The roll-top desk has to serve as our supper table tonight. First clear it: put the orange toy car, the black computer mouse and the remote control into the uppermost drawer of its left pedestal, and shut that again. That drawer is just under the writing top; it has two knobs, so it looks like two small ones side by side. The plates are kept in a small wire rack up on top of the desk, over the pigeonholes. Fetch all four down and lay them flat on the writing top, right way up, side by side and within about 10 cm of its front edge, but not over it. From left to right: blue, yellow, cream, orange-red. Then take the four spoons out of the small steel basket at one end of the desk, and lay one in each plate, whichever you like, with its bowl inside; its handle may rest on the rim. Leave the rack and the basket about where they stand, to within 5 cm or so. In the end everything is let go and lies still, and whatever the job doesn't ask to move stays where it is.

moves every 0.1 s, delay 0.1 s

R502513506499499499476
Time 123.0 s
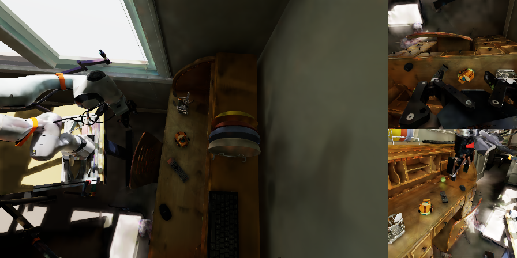C574 R416737329514596475523521595084e294643313

R505527512498498497476
R507539518497497496478
R506532514497498497487
R507534514497498497500
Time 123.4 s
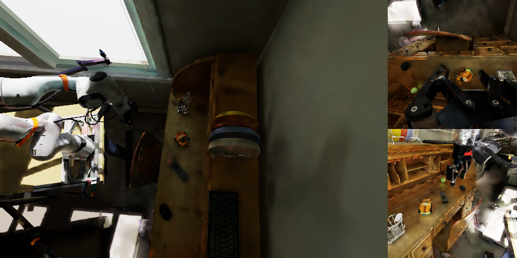C574 R416745333517595474521522595060e297643313

R510534514497498496500
R511539516497497495500
R509534513497498495500
R510536514497498496500
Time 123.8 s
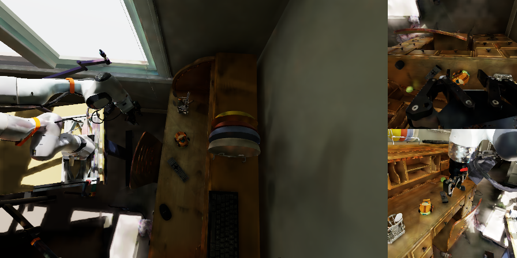C574 R418756338521594472518524595060e304643314

R511537514497498495500
R512541517497497495500
R510534514498498496500
R510536516499498496500
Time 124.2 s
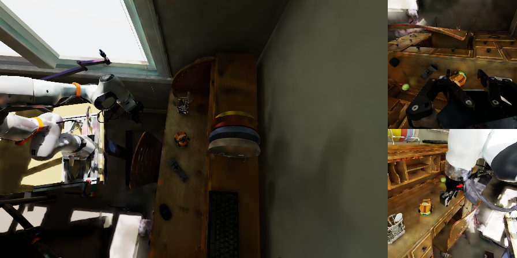C574 R420767342525592469516527595060e313643316

R512537517498498496500
R514541519498498495500
R513534518499498497500
R515536520500498497500
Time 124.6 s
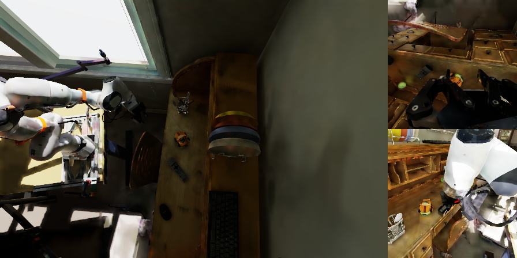C574 R420777346530589467515530594060e325645316

R516537521499498496500
R517541523499498495500
R514536521499499497500
R514537521498499497500
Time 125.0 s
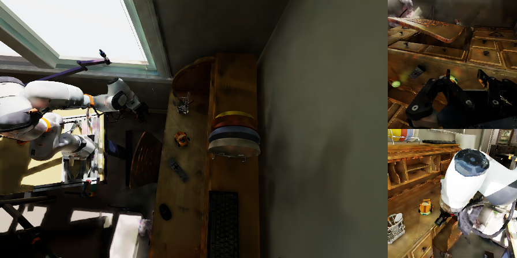C574 R422788351534588467512531594060e338649316

R516538520497498496500
R517541521496498495500
R515535517497499496500
R515537518496499496500
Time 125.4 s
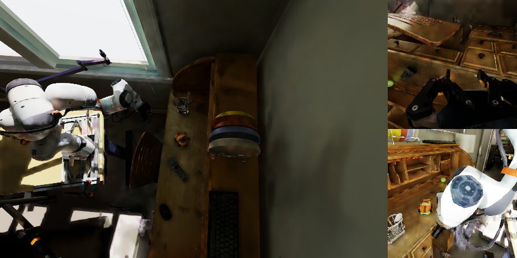C574 R424799357538586466510533594060e350655317

R517538518496498496500
R518542520495498495500
R516536517496499495500
R516538518496499495500
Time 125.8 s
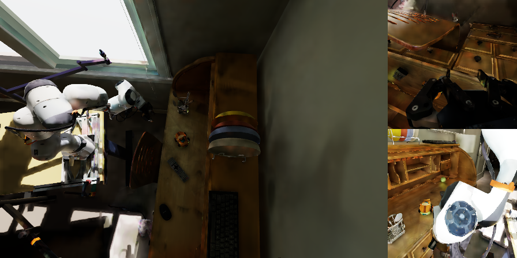C574 R426810362541584464509536593060e359663322

R517539518496498495500
R517541519496498494500
R516535517497498495500
R515533516497499495500
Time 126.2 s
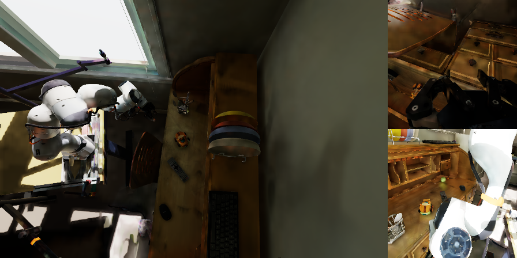C574 R428821366545581463508538592060e367672327

R515528514497499495500
R515524512497499495500
R514520511497499496500
R513517509498499496500
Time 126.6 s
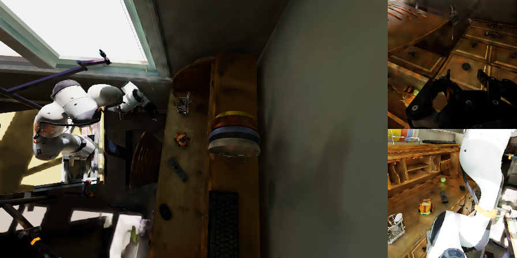C574 R429829370547580462507540591060e371680331

R512513507498499496500
R511511506498499496500
R510509505498500496500
R510508505498500496500
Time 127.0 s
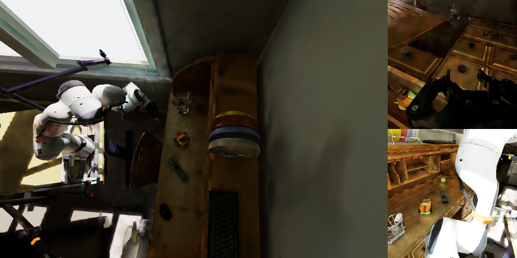C574 R430833372548579461506541591060e373684333

R510508505499500496500
R510506504499499497500
R509504502499500497500
R509501501499500497500
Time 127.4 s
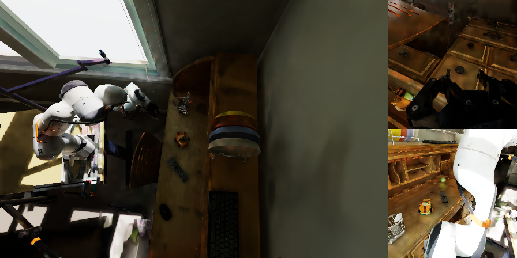C574 R430835373549578461506541591060e374686335

R508499501499500497500
R508498501499500497500
R507498501499500497500
R506499501
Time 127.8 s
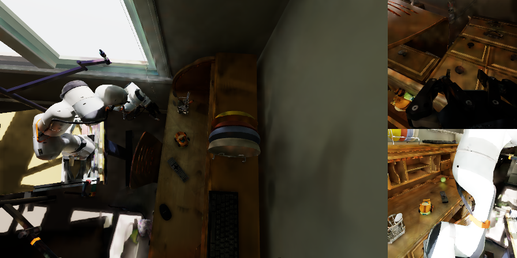C574 R432835373550577461507541591060e374687335

R504500501
hold
hold
hold
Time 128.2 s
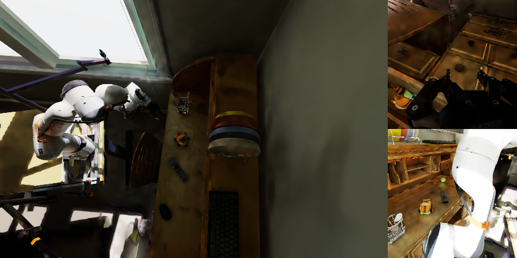C574 R433835373551576460508542591060e374687336

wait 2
R512506495
R524513490
R530517488
R527523488
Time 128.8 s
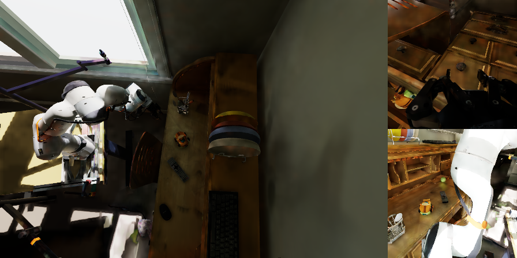C574 R438836371552575459509543590060e375690336

R521525491501499503500
R515525494501498504500
R512522496502498504500
R510519497502498504500
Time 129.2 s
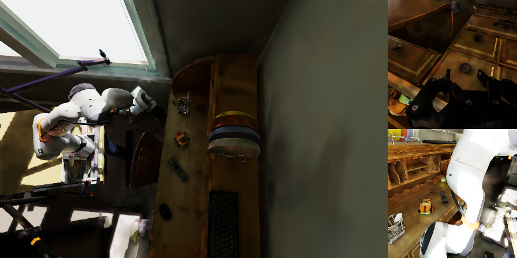C574 R443842367552574458510543590060e377695335

R508515498502498504500
R507513499502498504500
R506512499502498503500
R506511499501498503500
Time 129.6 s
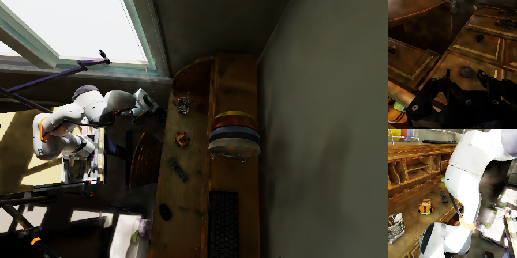C574 R445845366552575458510543590060e379698335

R505511499501498503500
R504510500502498504500
R503507501502498504500
R502505501502497504500
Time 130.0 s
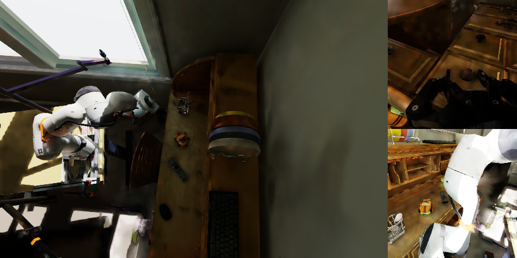C574 R447848365552575458511543590060e379700335

R501504502502497503500
R500503502502498503500
R500503501501498503500
R500503501502498503500
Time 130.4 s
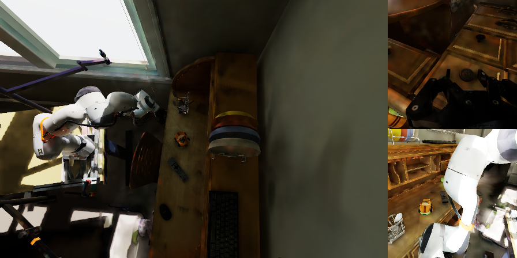C574 R447848365552575459510543590060e380700335

R500502501501498503500
hold
hold
hold
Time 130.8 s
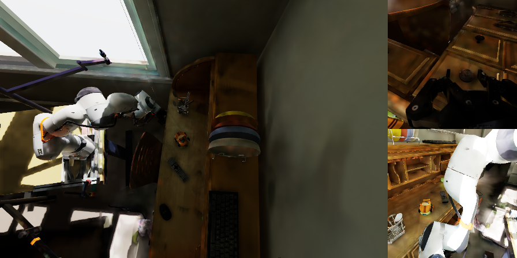C574 R447849365551576461507542590060e380700334

hold
hold
R499500501500501500460
R499500501500501500460
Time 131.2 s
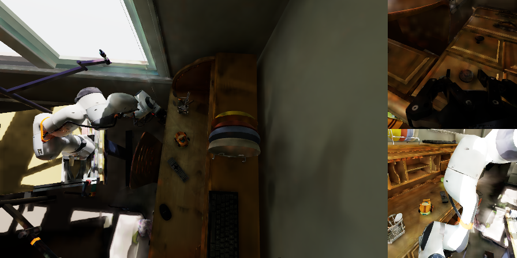C574 R447849365551577461507542590058e380700334

R500500500500501500460
R501500499500501500460
R501499498500501500460
R502499498500501500468
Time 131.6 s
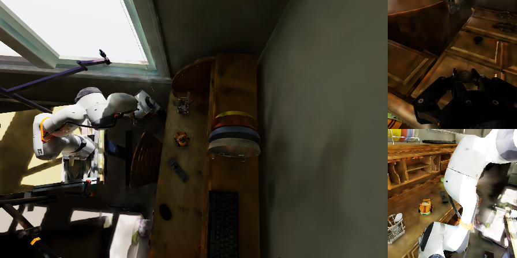C574 R446849366551577461507542591033e380700334

R487499499500501500468
R472499501500501500468
R459498502
R445498503
R434498504
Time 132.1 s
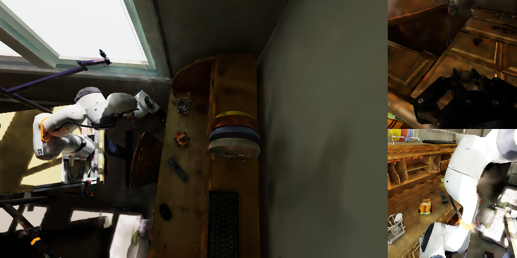C574 R443849366550577461507542591033e379699334

R429498505
R441498504
R442498504500501500490
R442498504500501501490
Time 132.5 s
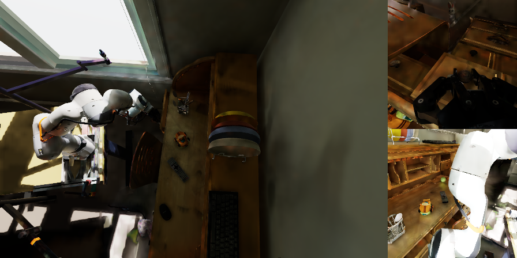C574 R429849367550577460507542590033e377696337

R438498504500501502490
R447498503
R444498503501502503490
R441498504501502504490
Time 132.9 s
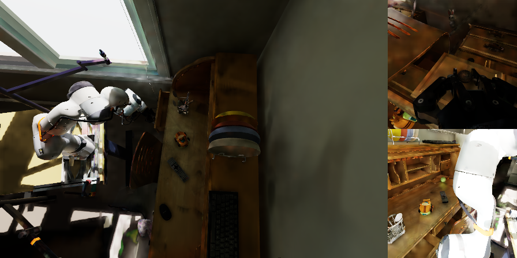C574 R418849368549578460507542590033e375693339

R435498504501503505490
R445498503501502504490
R443498503501503504490
R441498504501503504490
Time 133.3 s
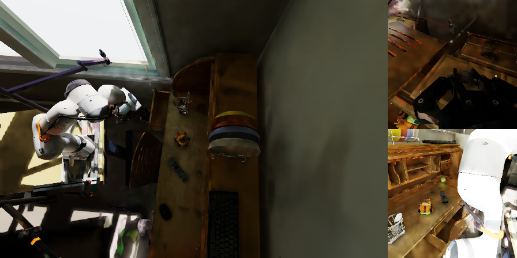C574 R406849369545580460507542590033e374692340

R436498504501503505490
R446497503500502504490
R444497503500502504490
R443497504501502504490
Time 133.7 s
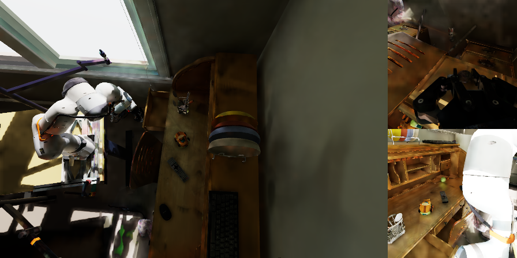C574 R394849370541581459507542590033e372690342

R440497504501503504490
R448497503501502503490
R451497503501502503490
R457497502500502502490
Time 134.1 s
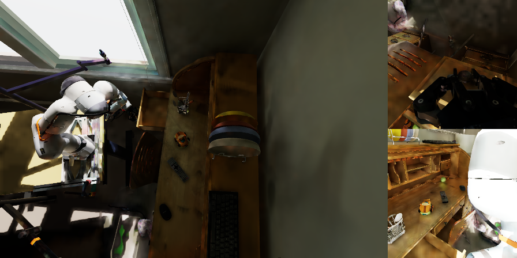C574 R383849371537583459507542590033e371690344

R460497502500502502490
R464497502
R467497501500502501490
R471497501
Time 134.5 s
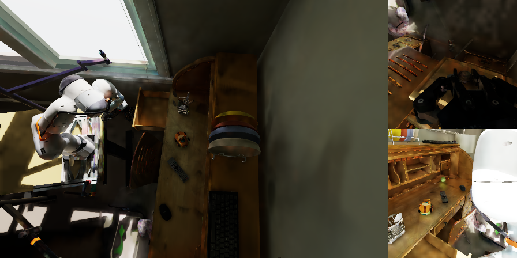C574 R376849372535584458507542590033e370689345

R474497501501501501490
R475497501
R475497501501501501490
R475497501
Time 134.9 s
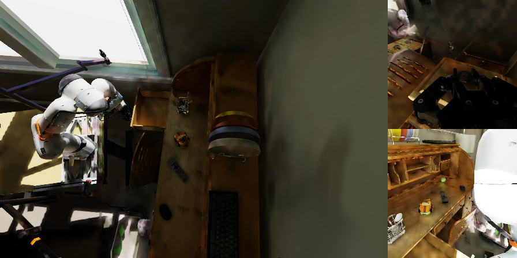C574 R372849372535584458506542590033e369689346

R477497501
R480497500
R482496500
R484496500
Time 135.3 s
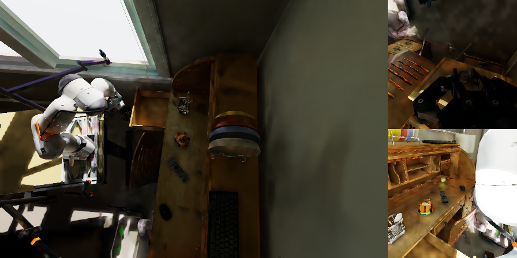C574 R371849372534584458506542590033e369689346

R484496500
R484496500
R486496500
R490496499
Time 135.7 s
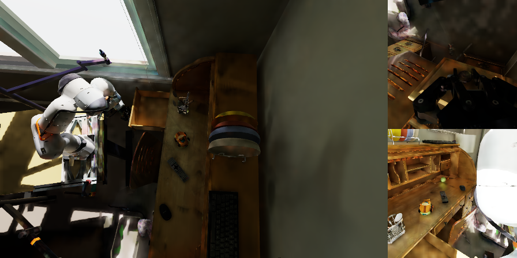C574 R368849372534584458506542591033e368689347

R496496499
R501496498
R504496498
R505496498
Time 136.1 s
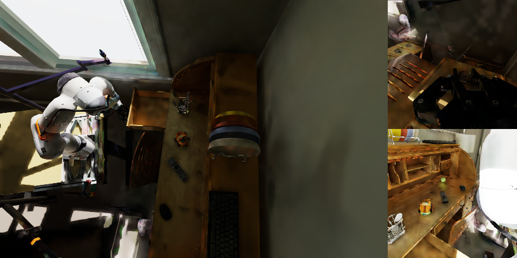C574 R365849372533585459506542591033e368689348

R505496498
R505496498500501499540
R505496498499501499540
R505496498499501499540
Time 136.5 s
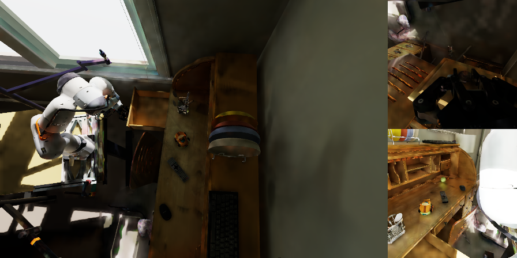C574 R366849372533585459507541591041e367688348

R504499498499500500540
R497483501500500503535
R491465504501502506527
R490445499504503510519
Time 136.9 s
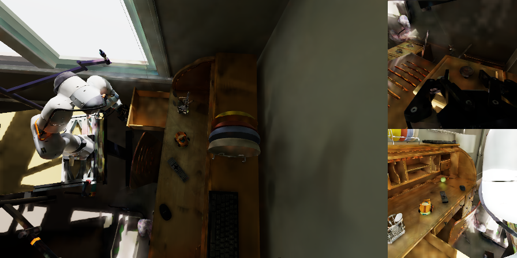C574 R365844373531585458509541591074e365682344

R494430492508502512510
R503425480510503512500
R510424469511503512500
R521431458511505509500
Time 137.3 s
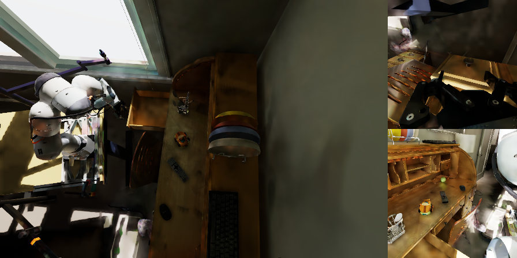C574 R364824372517592465510533594085e357665331

R531438452510506506500
R535453453508505503500
R536464458506504500500
R534473464505503499500
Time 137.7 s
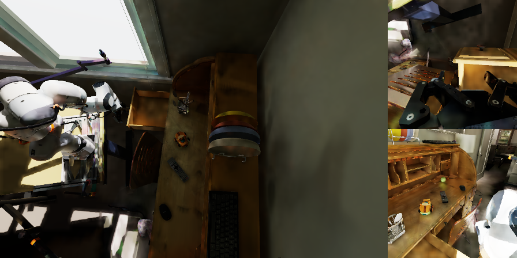C574 R373809358508596473518525595085e340650318

R524482478503501499500
R525485480503501500500
R527487480504502500500
R533487477504503500500
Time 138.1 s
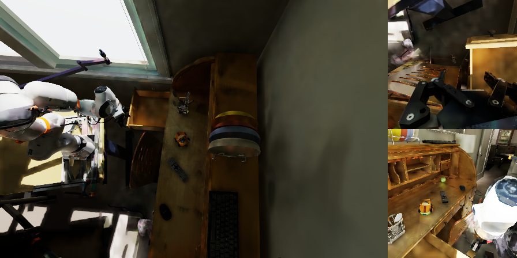C574 R380804349508597475523522595085e329646316

R528490482504502500500
R529490480504502500500
R530490479504502501500
R535489475504503501500
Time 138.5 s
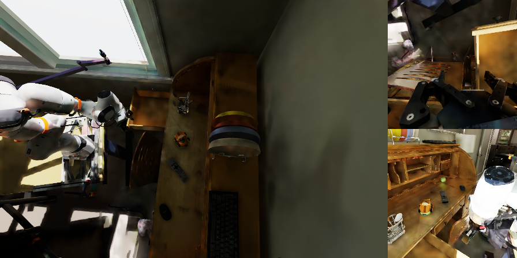C574 R388800341508597477529520594085e326645315

R529492482504501501500
R532492482504502500500
R535492481504502501500
R540491477504503501500
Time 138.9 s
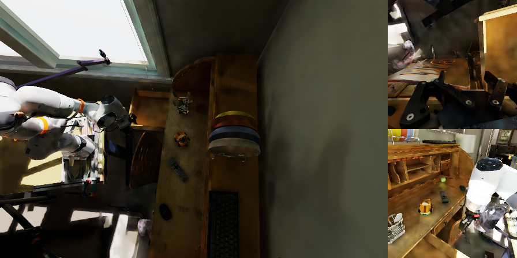C574 R395797333507598479534517592085e324644314

R534493483504502501500
R535495481504502501500
R535496480504503502500
R540496476505504502500
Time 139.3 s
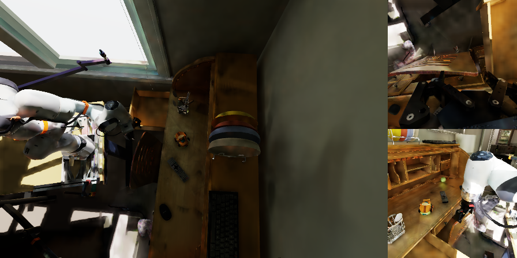C574 R404794325508598481540514591085e325644312

R534499482504502503500
R534501481504502504500
R535503480505503504500
R539503475505504504500
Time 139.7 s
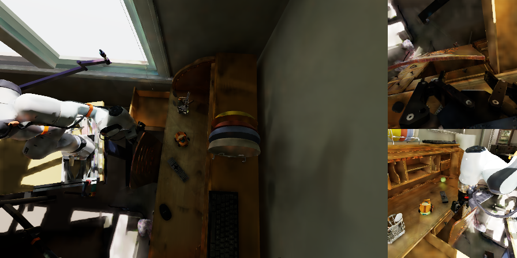C574 R412791318509598484545511589085e327645309

R533505480504503505500
R534507479504503505500
R536508478504503505500
R540507473505504505500
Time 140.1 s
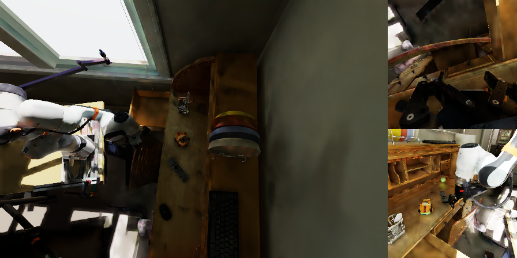C574 R421790310508599486550508586085e332646305

R534508478504503505500
R535509477505503505500
R536511476505504505500
R540511472505504505500
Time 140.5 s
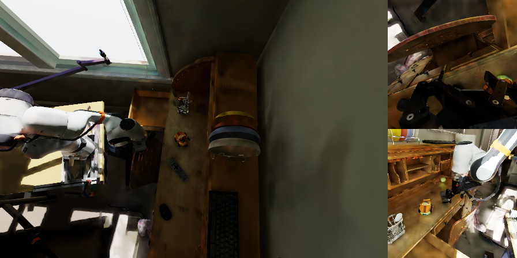C574 R429789303507599488555506583085e337648301

R534512477504503505500
R535513476504503505500
R536515474505504505500
R540514470505504505500
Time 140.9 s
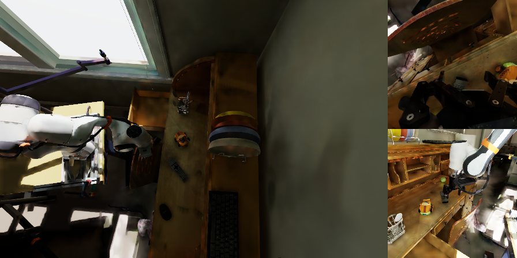C574 R438788295506599490560504580085e342650296

R533515475505503505500
R535516474505503505500
R536517473505504505500
R540517469505504505500
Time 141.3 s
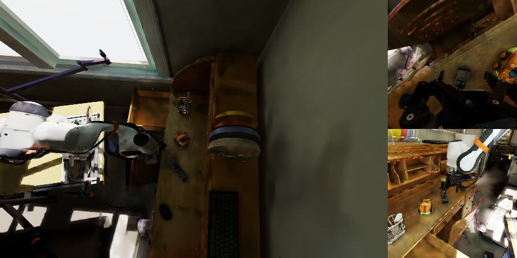C574 R446788287505600492565502576085e347654291

R533517474504503505500
R534519473505503505500
R535520472505504505500
R537519469505504505500
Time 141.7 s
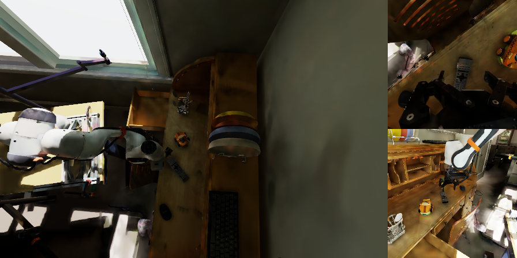C574 R455789279504600495569501572085e353659287

R532519473504503504500
R530520475504503504500
R526520479504502505500
R523519481504502505500
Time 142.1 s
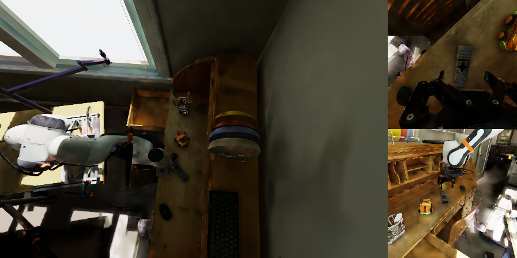C574 R463789272504600497573499568085e357663283

R520518482504501505500
R517518484504501504500
R514519486503500504500
R512519488503500504500
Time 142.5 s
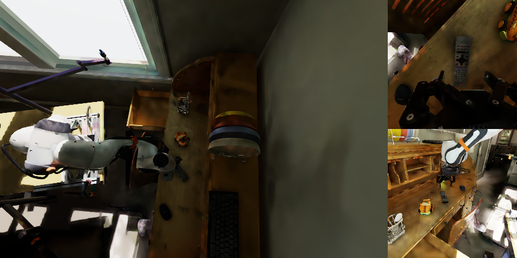C574 R468790268504600498575498566085e360667281

R510519489503500505500
R510518489503500505500
R510518488503499504500
R508518490502499504500
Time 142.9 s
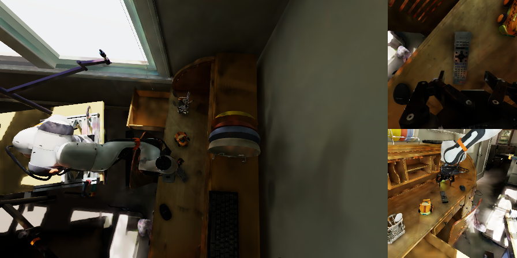C574 R471790267503600499576498565085e362669279

R505518492502498504500
R502518494502498505500
R501518495502498505500
R501517495502498504500
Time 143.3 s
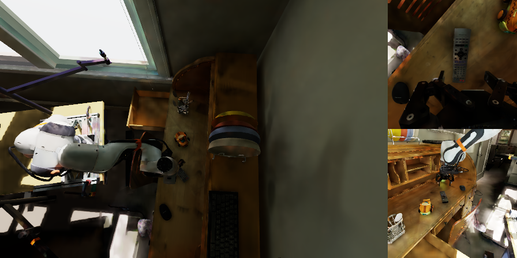C574 R472790266503600499576498564085e363671279

R501517496502498504500
R502516496501499503500
R503512497
R503507498
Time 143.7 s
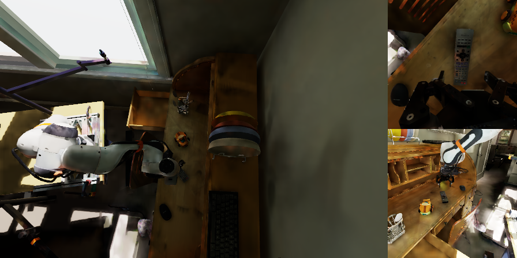C574 R471794265500600501576499565085e364673278

R502501499
R501498500
R500496500
R498497500
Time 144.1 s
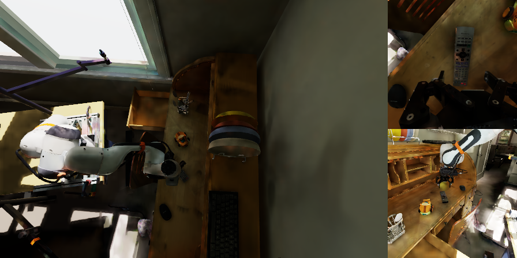C574 R472795265500600501576499565085e366674277

R497498500
R497498499
R497498499
R497498499
R497498500
R497498500
R497499501
R497500501
